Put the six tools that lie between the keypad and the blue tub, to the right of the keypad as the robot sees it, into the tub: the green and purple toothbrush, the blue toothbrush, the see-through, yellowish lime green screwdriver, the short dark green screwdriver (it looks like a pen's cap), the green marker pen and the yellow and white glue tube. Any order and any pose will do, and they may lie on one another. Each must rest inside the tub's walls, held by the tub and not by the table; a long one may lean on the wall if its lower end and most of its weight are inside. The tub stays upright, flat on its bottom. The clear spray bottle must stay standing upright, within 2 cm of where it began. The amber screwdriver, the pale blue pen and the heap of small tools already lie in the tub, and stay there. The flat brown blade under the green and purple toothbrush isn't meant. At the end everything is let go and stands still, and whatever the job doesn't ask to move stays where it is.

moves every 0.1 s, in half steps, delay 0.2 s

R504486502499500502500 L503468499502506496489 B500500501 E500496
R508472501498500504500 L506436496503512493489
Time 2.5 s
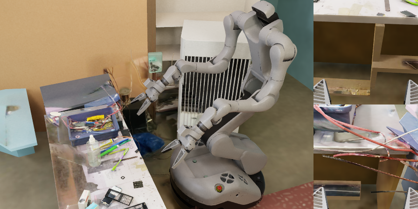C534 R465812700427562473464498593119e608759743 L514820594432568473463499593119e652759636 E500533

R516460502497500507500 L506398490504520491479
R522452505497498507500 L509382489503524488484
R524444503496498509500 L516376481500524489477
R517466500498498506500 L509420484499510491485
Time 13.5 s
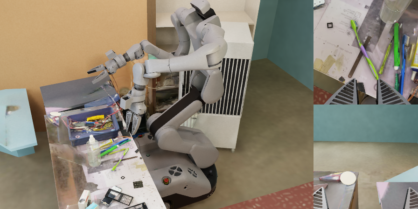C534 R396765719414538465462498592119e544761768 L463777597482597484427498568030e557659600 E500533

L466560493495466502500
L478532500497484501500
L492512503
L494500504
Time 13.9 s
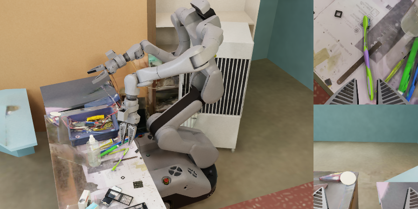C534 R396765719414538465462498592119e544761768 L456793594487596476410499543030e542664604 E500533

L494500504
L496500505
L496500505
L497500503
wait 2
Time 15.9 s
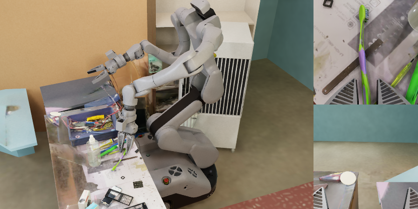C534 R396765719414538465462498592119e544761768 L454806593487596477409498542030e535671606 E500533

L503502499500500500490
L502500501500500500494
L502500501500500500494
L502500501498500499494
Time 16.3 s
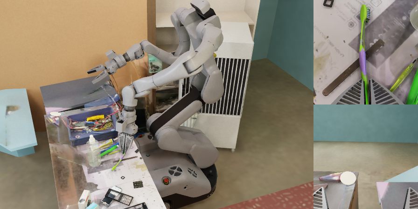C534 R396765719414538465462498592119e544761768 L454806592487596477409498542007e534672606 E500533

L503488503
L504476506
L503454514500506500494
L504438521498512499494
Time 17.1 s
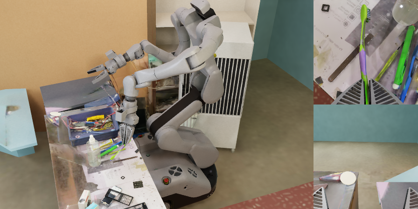C534 R396765719414538465462498592119e544761768 L455794600486597478416501554007e538664605 E500533

L499472519496518498494e497464514
L491482507499506502494
L499496502
L504500502
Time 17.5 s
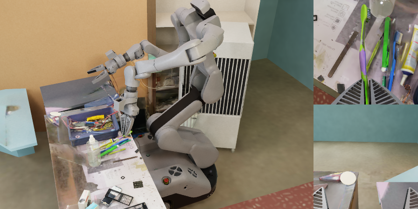C534 R396765719414538465462498592119e544761768 L455786607485596477426504567007e539657607 E500533

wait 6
L486486514498506499494
L473472530498512499494
L447464556496520498494
L431462574495526496494e437468559
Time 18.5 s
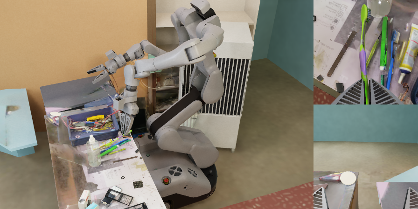C534 R396765719414538465462498592119e544761768 L454785609485596477428505569007e537655609 E500533

L409480569495530496494e417482576
L388490554494532498494
L392528547495532496494
L402560544493532495494
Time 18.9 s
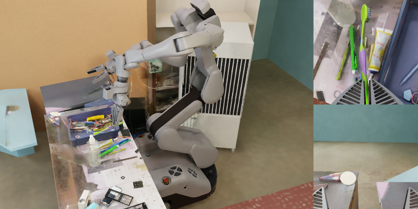C534 R396765719414538465462498592119e544761768 L439779621483596478441508580007e525653620 E500533

L442596530495524496494
L473616524497518497494
L495604511497514497494
L503582508499510497494
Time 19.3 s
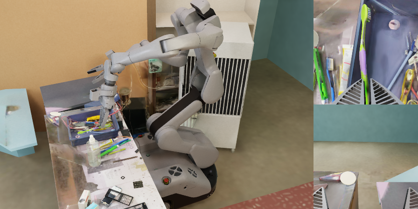C534 R396765719414538465462498592119e544761768 L423791628480595478457512589007e511663634 E500533

L503546503501504498514
L502522501498502499512
L500508500498502499510
L500506500
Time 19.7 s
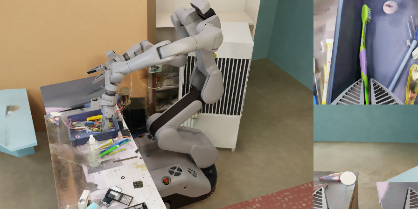C534 R396765719414538465462498592119e544761768 L423804629480596478462513592012e507672637 E500533

hold
hold
hold
L507478499502494501500
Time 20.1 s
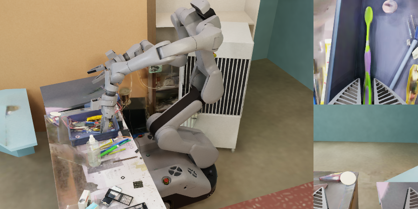C534 R396765719414538465462498592119e544761768 L422805629480595478462513592017e507672638 E500533

L511454500504490502500
L517414496509480506500
L527390492510474506500
L551410458510470508500
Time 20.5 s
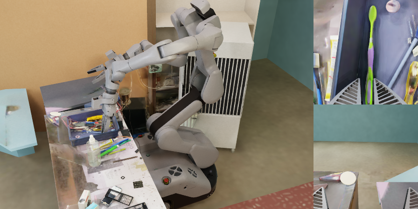C534 R396765719414538465462498592119e544761768 L425800630481596479458512590017e510668634 E500533

L572442434509470510500
L560486406510470508500e579492418
L532514394510472508505e555518438
L527538418507482505505
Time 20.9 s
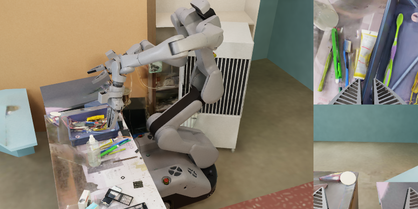C534 R396765719414538465462498592119e544761768 L435786621481596482441504581017e522658620 E500533

L532546448504490502500
L519528475
L506510490
hold
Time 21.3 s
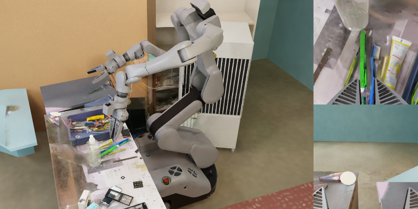C534 R396765719414538465462498592119e544761768 L441792607480597483432499574021e529661612 E500533

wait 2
L498514495
L495528491
L493538491
L491544490
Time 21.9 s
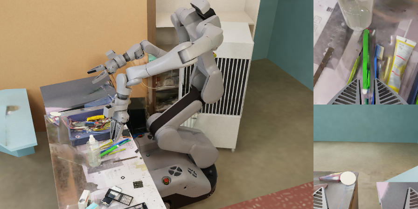C534 R396765719414538465462498592119e544761768 L441794605480596483432498573021e529663612 E500533

L494538493
L499530497
L498520499
L500514500
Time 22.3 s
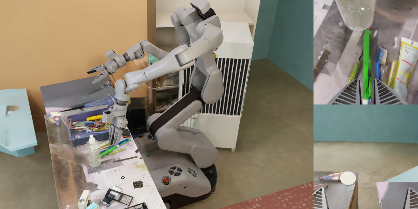C534 R396765719414538465462498592119e544761768 L439801603479596483432498573021e526667613 E500533

L500510500
L500508500
L500508500
L498510499
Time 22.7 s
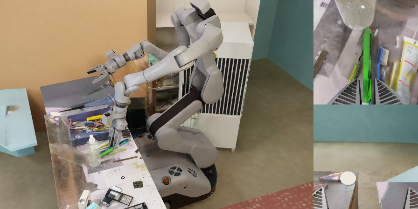C534 R396765719414538465462498592119e544761768 L438804603479596483432498573021e525669614 E500533

L498510499
L499508502e504510495
L499506502e504508495
L504506500
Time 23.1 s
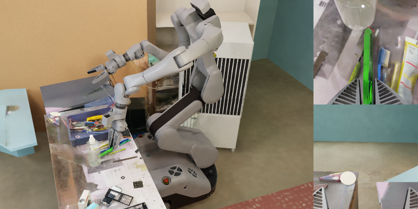C534 R396765719414538465462498592119e544761768 L438805603479596483432498573021e524670615 E500533

L504504500498500499479
L503502499499500502479
L503502499500500500487
L503500499500500500487
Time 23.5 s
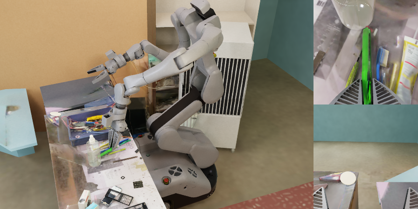C534 R396765719414538465462498592119e544761768 L438806603479596483432498573014e524671614 E500533

L503500499500500500487
L506490502
L507478505
L505454513500504500490
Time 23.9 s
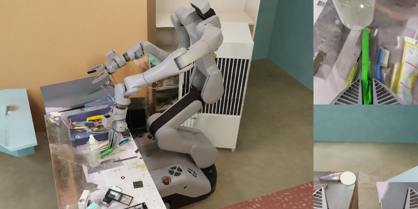C534 R396765719414538465462498592119e544761768 L438806603479596483432498573014e525671614 E500533

L504438521500508500490
L493428538500520500490
L485424552500530500490
L477436551499532502490
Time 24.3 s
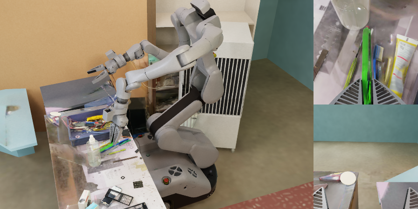C534 R396765719414538465462498592119e544761768 L439797606479596484436498577014e528666612 E500533

L470448548501530503490
L480470528500518500490
L490484509
L495494502
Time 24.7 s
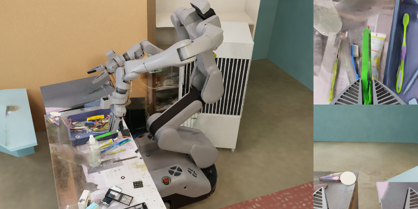C534 R396765719414538465462498592119e544761768 L437787616476596489452499588014e529659613 E500533

L495494502
L495494502
L497494503
L497496501
hold
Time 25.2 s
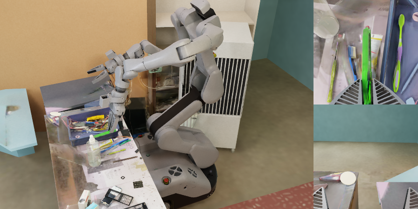C534 R396765719414538465462498592119e544761768 L436786616476596489454499589014e528659614 E500533

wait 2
L485498516500508500490
L471496529500516500490
L448508552500530500490
L435522569500538500490
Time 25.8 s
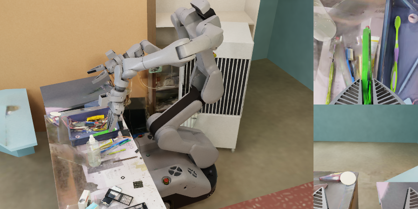C534 R396765719414538465462498592119e544761768 L434785618475596489457499590014e526659616 E500533

L442552569501536498490
L451578562501534498490
L474580543501524498490
L487568531501514498490
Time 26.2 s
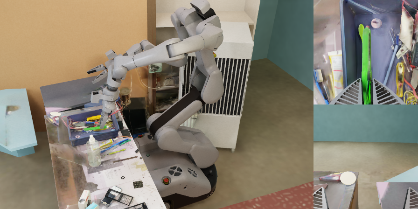C534 R396765719414538465462498592119e544761768 L422790629472596496480499598014e516663625 E500533

L497542514501506498514
L503524503501502498511e497524501
L505512498501500498509e502514494
L508512497
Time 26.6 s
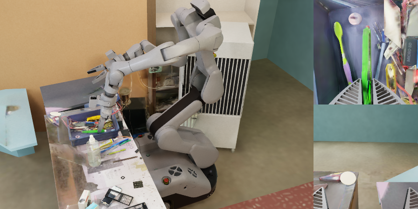C534 R396765719414538465462498592119e544761768 L418800635472596499490498599022e511671631 E500533

L504506495
L503504499
L504504500
L503504499
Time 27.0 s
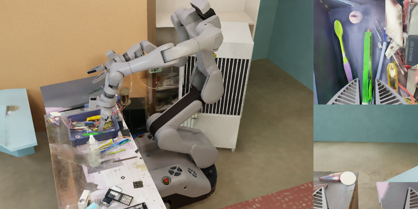C534 R396765719414538465462498592119e544761768 L419801635473596499489498599022e511672631 E500533

hold
hold
hold
hold
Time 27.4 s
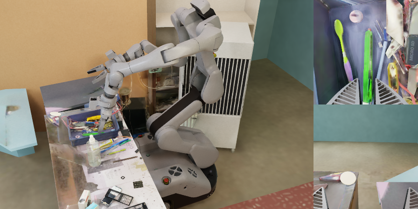C534 R396765719414538465462498592119e544761768 L419802634473596499489498599022e511672631 E500533

L513482495501492498500
L525464491503484497500
L542432482509474495500
L553412470511464494500
L568422454513458495496
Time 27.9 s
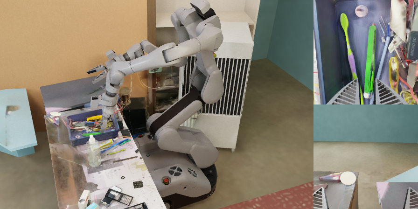C534 R396765719414538465462498592119e544761768 L424798634476597499481497598022e514669627 E500533

L580440446515456495500
L568484424512460496495
L548520407512466498500e547524454
L540538428508476497500e533534466
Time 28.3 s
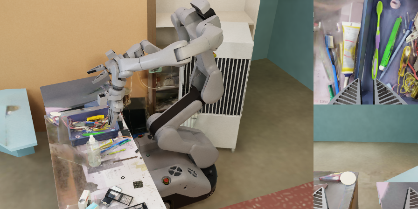C534 R396765719414538465462498592119e544761768 L437785625481598502455489588018e526662615 E500533

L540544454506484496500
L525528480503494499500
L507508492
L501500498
